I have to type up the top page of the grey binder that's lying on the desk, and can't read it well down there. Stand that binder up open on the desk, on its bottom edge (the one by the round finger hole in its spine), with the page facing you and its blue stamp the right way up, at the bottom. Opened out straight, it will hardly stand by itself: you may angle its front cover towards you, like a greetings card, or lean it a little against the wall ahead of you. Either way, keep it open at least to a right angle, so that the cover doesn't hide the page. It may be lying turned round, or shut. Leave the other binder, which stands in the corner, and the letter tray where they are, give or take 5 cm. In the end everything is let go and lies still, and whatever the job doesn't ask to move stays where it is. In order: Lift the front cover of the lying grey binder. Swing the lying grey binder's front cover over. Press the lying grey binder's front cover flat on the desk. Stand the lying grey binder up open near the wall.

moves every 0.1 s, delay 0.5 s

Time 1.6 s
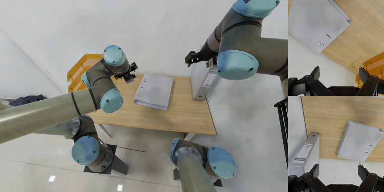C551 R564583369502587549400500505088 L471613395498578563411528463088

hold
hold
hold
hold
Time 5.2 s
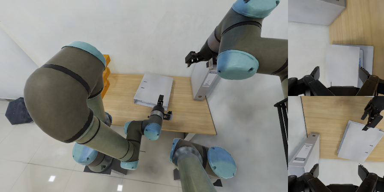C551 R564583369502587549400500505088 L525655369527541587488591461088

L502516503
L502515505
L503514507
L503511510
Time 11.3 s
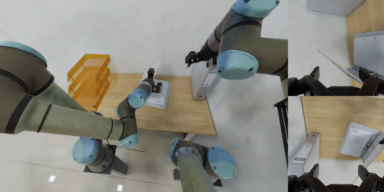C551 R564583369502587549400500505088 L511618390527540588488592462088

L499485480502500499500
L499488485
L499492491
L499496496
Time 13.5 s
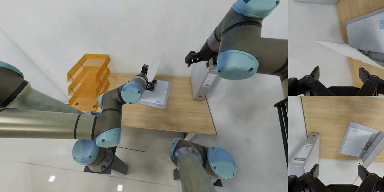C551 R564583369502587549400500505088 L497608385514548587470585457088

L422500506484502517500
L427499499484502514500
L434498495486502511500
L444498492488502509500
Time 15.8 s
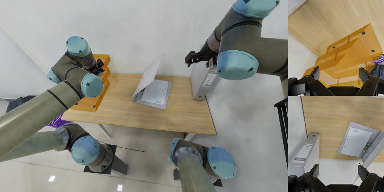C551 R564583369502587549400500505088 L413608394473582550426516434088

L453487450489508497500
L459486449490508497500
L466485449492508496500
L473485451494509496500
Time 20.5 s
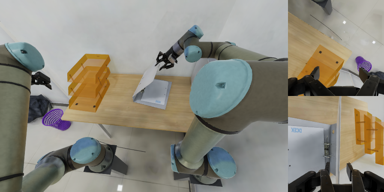C551 R520621421442579519425439525040 L367594344489597523409499458088

R498505500
R498504500
R499502500499500500470
R500501500499500500470
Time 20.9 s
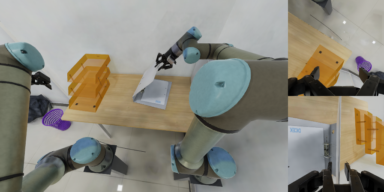C551 R519622421442579519425439524031 L367594344489597523409499458088

R500500500499500500470
R500500500500500500486
hold
hold
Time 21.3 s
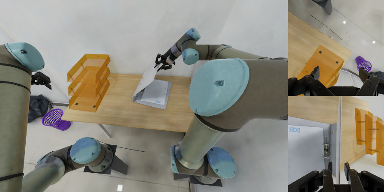C551 R518624421442579519425439524030 L367594344489597523409499458088

hold
hold
hold
hold
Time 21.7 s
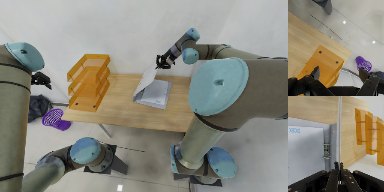C551 R518624421442579519425439525004 L367594344489597523409499458088

hold
R500494499
R500488499
R500486500
R500490501
R500496501
R500497501
R500497501
R500497501
R500498500
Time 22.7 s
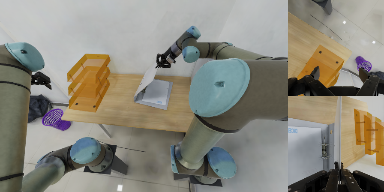C551 R518621421442579518425439525004 L367594344489597523409499458088

R500498500
R500498500
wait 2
R496498498499500498496
R485496492495499493496
R471492482491497485496
R459487470488496478496
R456480460488495472496
R457472452490495469496
R464464451494495469496
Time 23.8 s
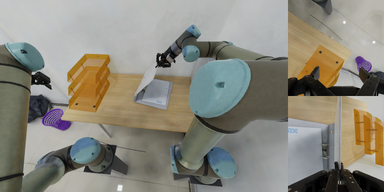C551 R517620421443580518424440525004 L367594344489597523409499458088

R471461454498495472496
R479465463500495477496
R488476476501497485496
R495490489500499493496
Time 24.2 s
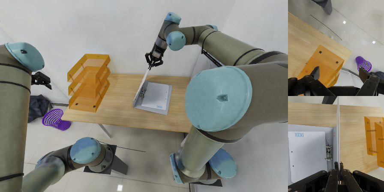C551 R505616412463593505412463528004 L367594344489597523409499458088

R499498497
R500501500
hold
hold
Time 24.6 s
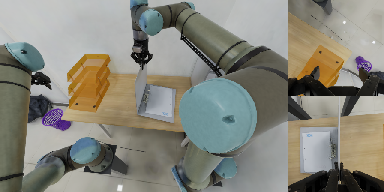C551 R493601394500600499403500522004 L367594344489597523409499458088

hold
R494506497499500497496
R479518486495500491496
R460532470490499482496
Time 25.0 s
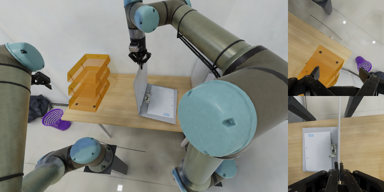C551 R492599392503600499403504522004 L367594344489597523409499458088

R444544454488498474496
R437549442490496467496
R437548435494494464496
R445543436499492466496
R457535445502492472496
R473522464503493482496
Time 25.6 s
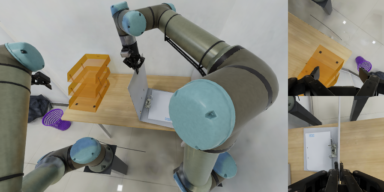C551 R486604387513599493403514521004 L367594344489597523409499458088

R488510484501497491496
R497502496
hold
hold
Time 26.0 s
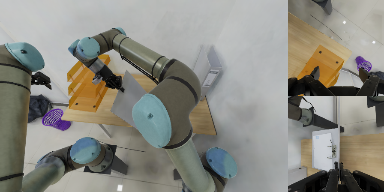C551 R461623363557581487419558511004 L367594344489597523409499458088

hold
hold
R501505500500499500514
R500510500
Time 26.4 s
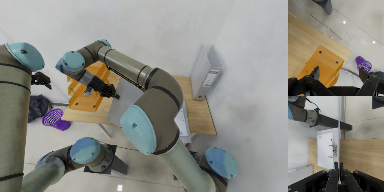C551 R456627357566574491426567509005 L367594344489597523409499458088

R497515501501500501514
R494514500501500503505
R495510500
R493509500500500503508
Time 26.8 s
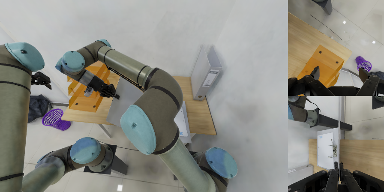C551 R456627357567574491427567509005 L367594344489597523409499458088

R490507501500500504508
R486511501500500505508
R491509500500500503500
R491510500500500503508
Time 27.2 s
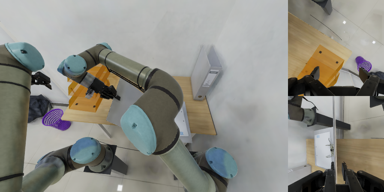C551 R455632357565575492425566510019 L367594344489597523409499458088

R490511500500500503507
R487513501500500504507
R491509500
R491509501501500503507
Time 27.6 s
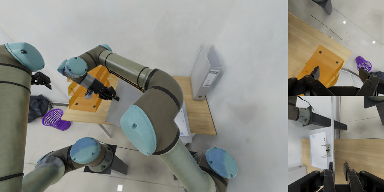C551 R452635357562578492422562510027 L367594344489597523409499458088

R490510501501500504507
R487513501500500505507
R491508500500500503500
R491508500500499503508
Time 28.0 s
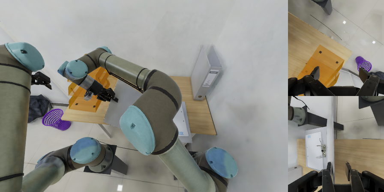C551 R448638358559580492420559510034 L367594344489597523409499458088

R490510501501500503508
R487513501500500504508
R491509500
R491510500500499504500
